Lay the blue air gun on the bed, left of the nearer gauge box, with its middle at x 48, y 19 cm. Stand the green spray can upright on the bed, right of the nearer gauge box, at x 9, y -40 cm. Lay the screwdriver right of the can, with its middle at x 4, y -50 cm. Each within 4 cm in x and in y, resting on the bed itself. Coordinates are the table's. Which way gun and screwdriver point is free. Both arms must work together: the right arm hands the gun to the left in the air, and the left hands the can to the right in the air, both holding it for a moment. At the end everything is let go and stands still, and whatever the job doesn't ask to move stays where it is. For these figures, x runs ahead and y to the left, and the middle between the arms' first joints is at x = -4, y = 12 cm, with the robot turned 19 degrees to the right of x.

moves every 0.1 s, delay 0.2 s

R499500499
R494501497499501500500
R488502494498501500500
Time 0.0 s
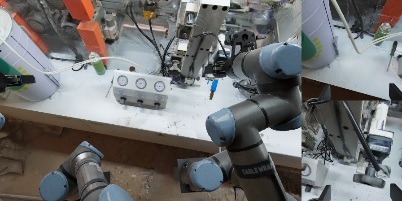C569 R564646337496588547600500508087 L381646325499588547600496509088

R481503490496502500500
R473504485495503500500
R467503480494504500500
R463504476494504499500
R460503472494505498500
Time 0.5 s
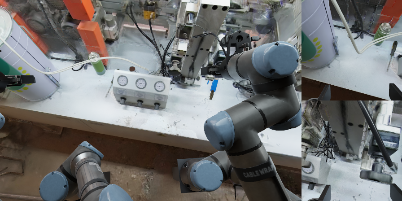C569 R559648335497590543600500506087 L381646325499588547600496509088

R460503469495505497500
R461502467497505496500
R463500465499505496500
R466498466501505495500
R469496467503505495500
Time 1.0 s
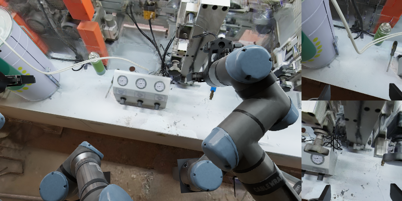C569 R547649326502592538600498501087 L381646325499588547600496509088

R472494470505505495500
R474493474507504496500
R477491478510503498500
R478490482511502499500
R480488486512501500500
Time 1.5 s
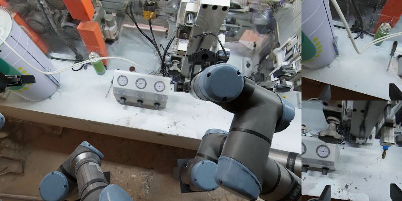C569 R537648317509591541600492496087 L381646325499588547600496509088

R481488489513500502500
R482488492512499503500
R483488495511498504500
R485489497510498504500
R487491498508498504500
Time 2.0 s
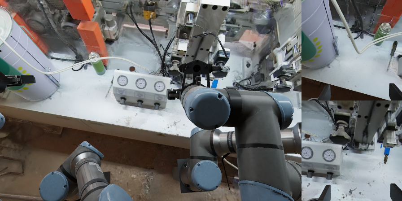C569 R531645313509585552600493494087 L381646325499588547600496509088

R490493499506499503500
R494495499504499502500
R496497500
R498498500
hold
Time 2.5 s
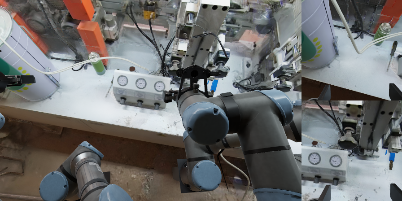C569 R528643313505581558600496496087 L381646325499588547600496509088

hold
hold
hold
hold
hold
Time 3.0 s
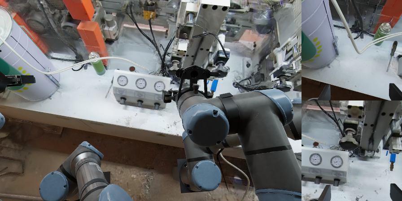C569 R528642313505581559600497496087 L381646325499588547600496509088

R498499500
R491498499500501500500
R480496499500503499500
R465494498501504498500
R449493499501506498500
R433494500501507497500
R418498502502508497500
R404505505502509496500
R392515510502510496500
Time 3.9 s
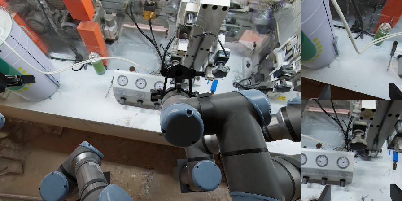C569 R514640313509580559599495491087 L381646325499588547600496509088

R383527516502511495500
R376542523502512495500
R404537520501510496500
R403550526501510496500
R403563531501510496500
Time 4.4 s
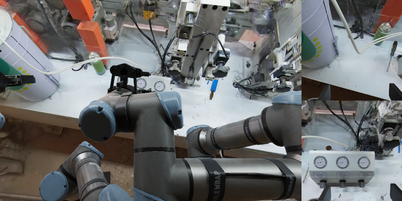C569 R481646317519578559598491480087 L381646325499588547600496509088

R397581539502511495500
R419568533501509496500
R421581538501510496500
R425593543501510496500
R443576535501508497500
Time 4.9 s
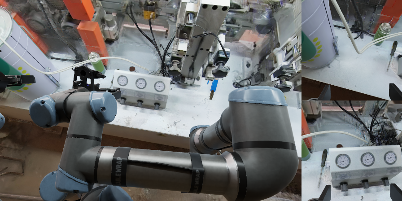C569 R451667328529577557594487469087 L381646325499588547600496509088

R444589540501508496500
R448598542501508496500
R451609546501509496500
R463589537501507497500
R470590536501507497500
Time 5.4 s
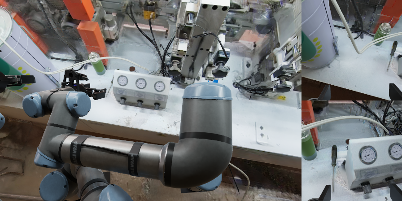C569 R436691340536575555591484462087 L381646325499588547600496509088

R476587534501506497500
R481584532500506497500
R486576529500505497500
R491559522500504498500
R495540515500503499500
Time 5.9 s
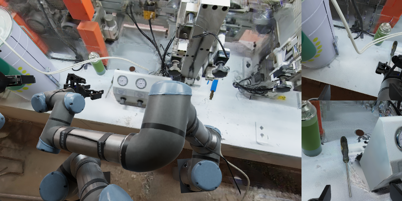C569 R427717350542573553588482456087 L381646325499588547600496509088

R497524509
R499514505
R500508503
R500505501
R501503501
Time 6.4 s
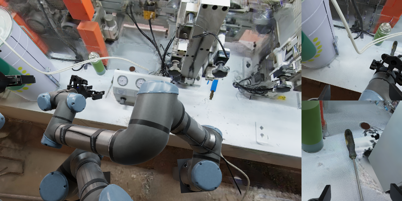C569 R426726354544573552587481454087 L381646325499588547600496509088

R501502500
hold
hold
hold
R502504503500500500478
R504508505500500500478
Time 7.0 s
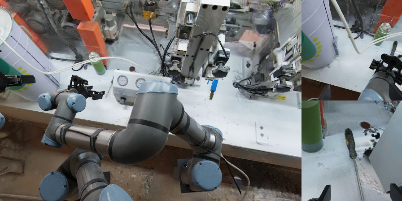C569 R426727354544573552586481453087 L381646325499588547600496509088

R506511508500500500460
R508513510500500500460
R508514511500500500460
R509514511500500500463
R509515511500499500478
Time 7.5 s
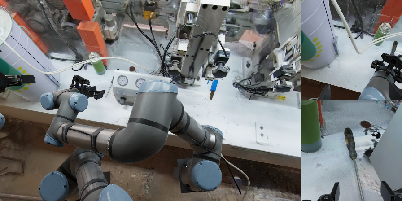C569 R428730356544573552586481453050 L381646325499588547600496509088

R509515511501499500482
R509515511
R508515511
R508515511
R508515512
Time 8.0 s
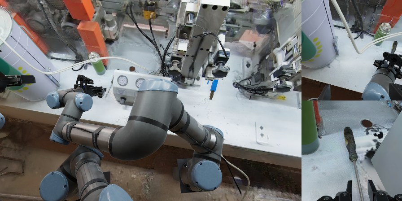C569 R431735359544573552587481453028 L381646325499588547600496509088

R509515512
R510516513
R510517513
R510517513
R510517513
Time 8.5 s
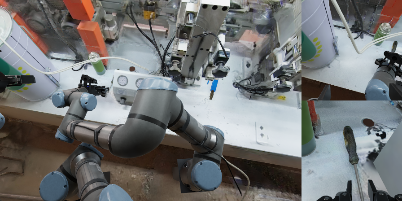C569 R433740363544573553587482453028 L381646325499588547600496509088

R509514511
R507512510
R506509507
R504507506
R503504504500500500472
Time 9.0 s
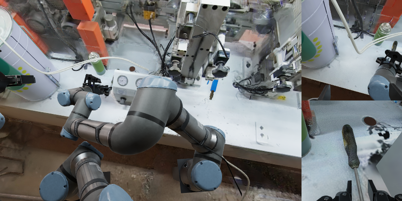C569 R436744366544573553587482453028 L381646325499588547600496509088

R502503503500500500472
R501501502500500500472
hold
R500500500500500500488
R500500500500500500494
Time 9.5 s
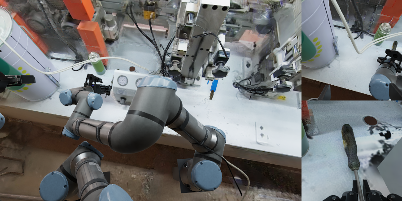C569 R437745367544573553587482453006 L381646325499588547600496509088

R500500500500500500494
R500500500500500500494
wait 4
R497495497
R495491494499499501494
R493486491499498502494
R490482488499498503494
R489480487499497503494
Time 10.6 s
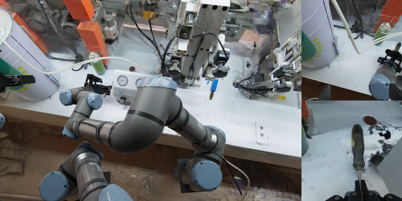C569 R436744366544573552587481454006 L381646325499588547600496509088

R491484489499498503494
R491484489499498503494
R491483489499498503494
R490482488498498503494
R489480487498497503494
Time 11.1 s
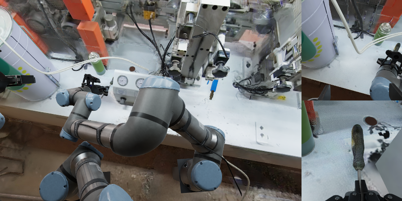C569 R433739363540575552588484456006 L381646325499588547600496509088

R489480487498497503494
R492484489499498502494
R494488492
R496492495
R498495497
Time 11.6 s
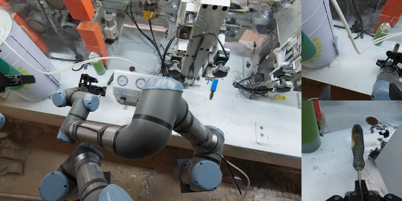C569 R431735360537577552590485458006 L381646325499588547600496509088

R498496498
R498497499
R499497499
R499498500
hold
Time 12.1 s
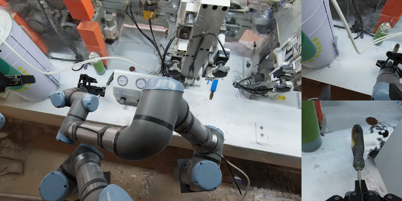C569 R430734359537577552590485458006 L381646325499588547600496509088

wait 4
R500495498499499500494
R500479492497496501494
R500456483495492503494
R503429471492487504494
R508404458490482506494
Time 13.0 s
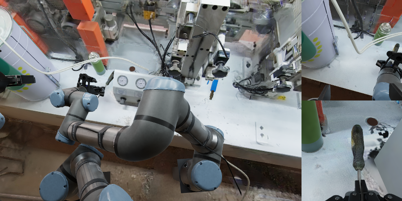C569 R430731358535578552591486460006 L381646325499588547600496509088

R516383447488476507494
R515405455490480506494
R524397449490477507494
R535393443490473508494
R530415453492478507494
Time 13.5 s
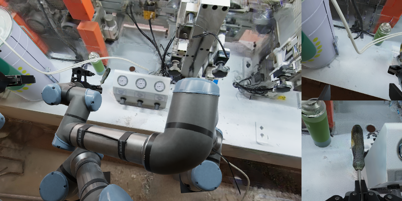C569 R433699344518586549598490482006 L381646325499588547600496509088

R541409447491474508494
R549410443492472509494
R558409438492469510494
R564413438493468510494
R564425443494470510494
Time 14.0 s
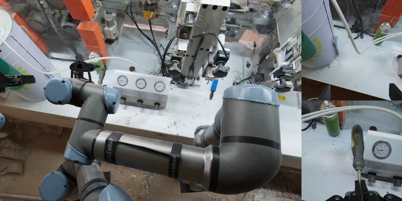C569 R443673329499590544600497507006 L381646325499588547600496509088

R557441452496474508494
R544459464497480506494
R530475476499487504494
R518487486499492502494
R509494493500496501494
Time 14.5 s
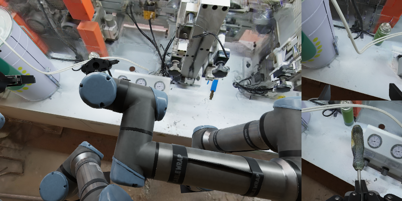C569 R460652313479591536594508535006 L381646325499588547600496509088

R504498497
R502500498
hold
hold
hold
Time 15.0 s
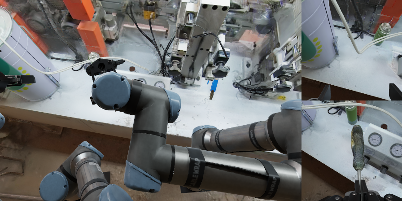C569 R461651312478591535593508537006 L381646325499588547600496509088

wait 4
R507502504
R529507511499501500494
R561516521498501501494
R598527527497502502494
R631541528497503503494
R610536521498503502494
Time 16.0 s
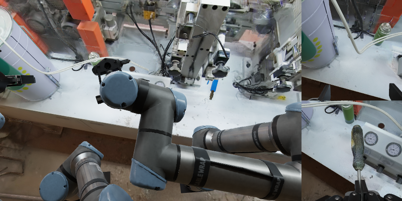C569 R471654315478591535593509536006 L381646325499588547600496509088

R625548513499503503494
R633560501499503504494
R607550498500502504494
R613562488501502504494
R610571479502503505494
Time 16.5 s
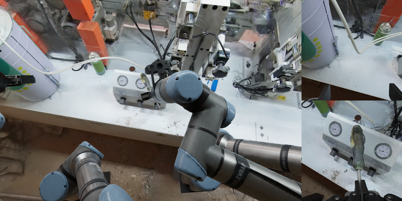C569 R509668319476591534594512533006 L381646325499588547600496509088

R586558481502502504494
R582565476503502504494
R572565474504502504494
R563563474504502504494
R549553478504502503494
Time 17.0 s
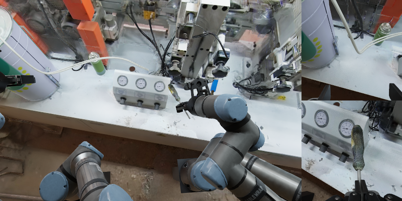C569 R540688312473589537594515531006 L381646325499588547600496509088

R532537485503501502494
R518522491
R509511495
R504505498
R501502499
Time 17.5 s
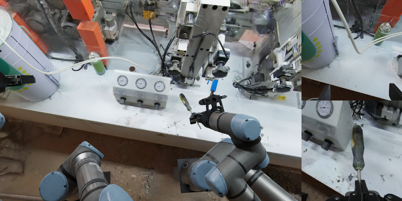C569 R549699308472588539594516530006 L381646325499588547600496509088

hold
hold
hold
hold
hold
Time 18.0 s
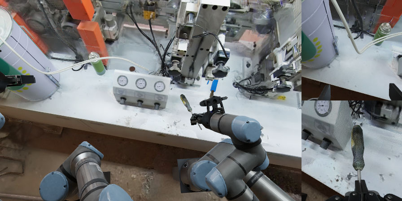C569 R549700307472587540594516531006 L381646325499588547600496509088

R500500501
R502501503
R504503506
R508506510500500498494
R513510515
R519513520500499497494
R526518524500498497494
R534522527501498497494
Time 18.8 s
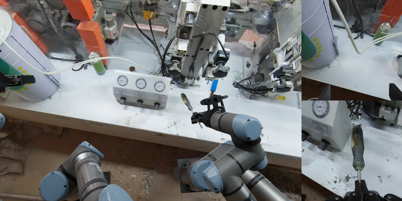C569 R551701310473588540594515531006 L381646325499588547600496509088

R543526528502498497494
R552531527503498498494
R561535525505499498494
R570539520506499498494
R577541513508499498494
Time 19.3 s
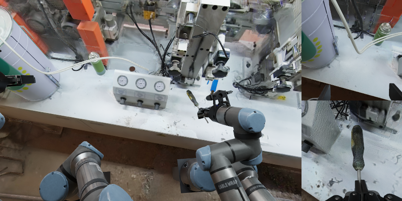C569 R563708318474588541594512533006 L381646325499588547600496509088

R582543505509499498494
R585544495510500497494
R585544486511500496494
R583543477512501496494
R578541470512501495494
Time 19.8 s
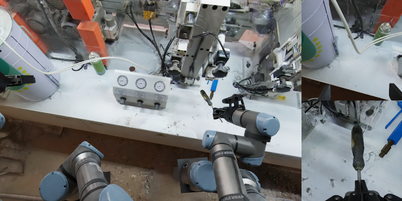C569 R587720320476584548594507535006 L381646325499588547600496509088

R571538464513502494494
R563534462512502494494
R553530461511502493494
R543525464509502494494
R533520469508502495494
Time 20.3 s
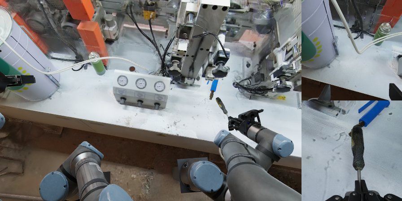C569 R610732310482578560594496533006 L381646325499588547600496509088

R523514476506502496494
R514509484504501497494
R508505491
R504503495
R502502497
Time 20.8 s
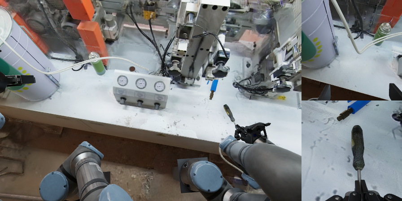C569 R616736303486575564594490532006 L381646325499588547600496509088

R501501498
hold
hold
hold
hold
